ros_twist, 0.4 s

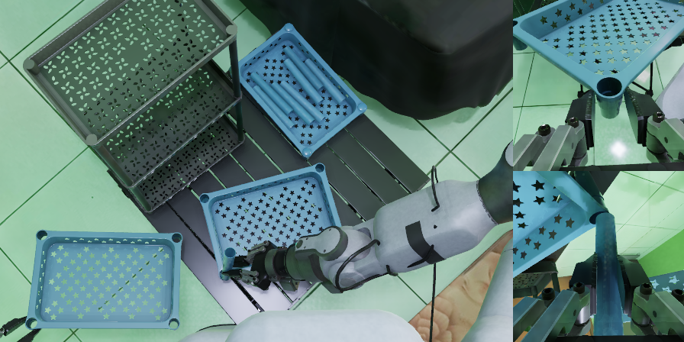R 198 104 118, -1 74 -68, -91 27 31, 18. L 94 458 191, 53 -55 -64, -71 -70 1, 24. Camera 103 47 1340, 24 0 -97, -1 -100 0

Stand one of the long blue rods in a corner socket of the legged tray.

right_twist: {linear: {x: 0.009, y: 0.008, z: -0.014}, angular: {x: 0.02, y: 0.02, z: 0.00}}
right_gripper: {position: 0.000}
left_twist: {linear: {x: 0.000, y: 0.000, z: 0.000}, angular: {x: 0.00, y: 0.00, z: 0.00}}
left_gripper: {position: 0.000}
